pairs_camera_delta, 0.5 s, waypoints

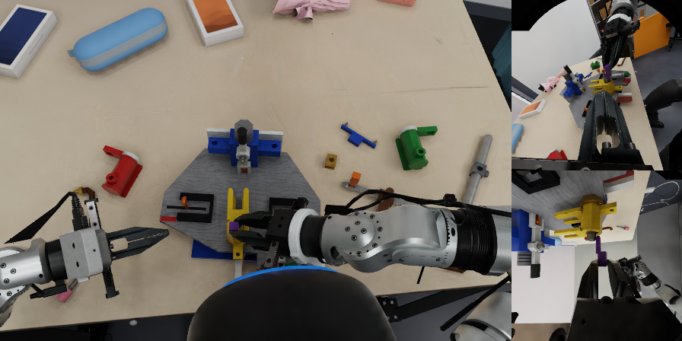R -21 76 557, -82 -1 57, -31 85 -43, 14. L -123 82 545, 92 -20 32, 24 97 -8, 0. Camera 696, 0 -46 -89

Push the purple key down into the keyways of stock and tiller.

R: position x=+1 y=+6 z=+13 rotation rx=-0.3 ry=+0.8 rz=+0.4 grip=-14 | L: position x=+0 y=+0 z=+0 rotation rx=+0.0 ry=+0.0 rz=+0.0
